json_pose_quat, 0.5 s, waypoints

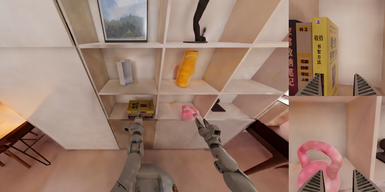R 505 -462 131, 96 -21 -17, -22 -98 0, 55. L 572 80 153, 99 0 -17, 17 0 99, 59. Base. Camera 52 25 717, 81 1 -59, 0 -100 0
{"right": {"position": [0.505, -0.462, 0.131], "rotation": [0.069, 0.759, -0.083, 0.642], "gripper": 0.055}, "left": {"position": [0.572, 0.080, 0.153], "rotation": [0.455, 0.540, 0.542, 0.455], "gripper": 0.059}, "base": [0.000, 0.000, 0.000]}

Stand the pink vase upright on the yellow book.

{"right": {"position": [0.549, -0.476, 0.122], "rotation": [0.066, 0.707, -0.068, 0.700]}, "left": {"gripper": 0.060}}
